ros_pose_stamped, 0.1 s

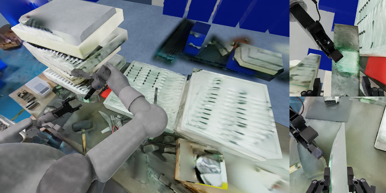R 437 -38 239, -7 67 -74, 97 -12 -20, 25. L 397 25 226, 65 -76 1, -19 -17 -97, 64. Camera 30 -406 888, 53 0 -85, 1 -100 1
right_pose: {position: {x: 0.4372, y: -0.0376, z: 0.2394}, orientation: {x: -0.721, y: -0.590, z: -0.200, w: 0.303}}
right_gripper: {position: 0.0246}
left_pose: {position: {x: 0.3973, y: 0.0255, z: 0.2264}, orientation: {x: -0.326, y: 0.625, z: -0.692, w: 0.155}}
left_gripper: {position: 0.0641}

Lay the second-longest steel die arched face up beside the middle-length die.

right_pose: {position: {x: 0.4373, y: -0.0378, z: 0.2395}, orientation: {x: -0.721, y: -0.590, z: -0.200, w: 0.303}}
right_gripper: {position: 0.0000}
left_pose: {position: {x: 0.3963, y: 0.0253, z: 0.2233}, orientation: {x: -0.328, y: 0.627, z: -0.690, w: 0.154}}
left_gripper: {position: 0.0653}
